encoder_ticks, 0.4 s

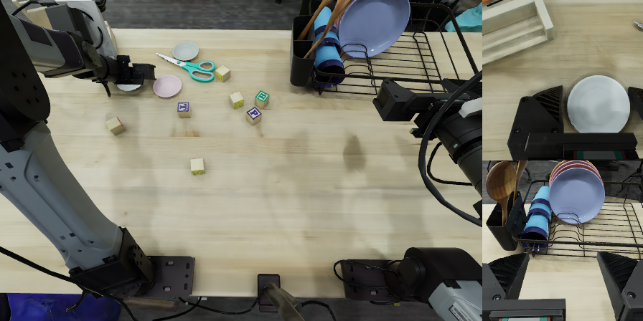R joints 1 35 22 -3 0 0, 309 -244 221, 97 1 -25, 1 -100 0, 92. L joints 19 122 76 -6 13 16, 515 377 14, 63 -3 -77, -3 -100 2, 89. Camera 20 56 526, 41 1 -91, 2 -100 0
2055,2441,2303,2018,2046,2051,92,2261,3440,2912,1975,2201,2226,89

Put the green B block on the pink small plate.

2055,2441,2303,2018,2046,2051,92,2246,3365,2954,1851,2195,2224,89
